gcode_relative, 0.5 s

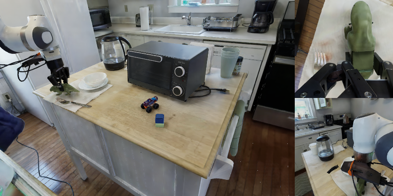R 454 244 48, 0 -1 -100, 93 36 -1, 40. Camera 26 -559 442, 71 46 -53, 51 -86 -6

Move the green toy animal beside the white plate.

G91 G1 X0.2 Y-0.1 Z-6.1 A0.0 B-0.1 C0.1 S7.0
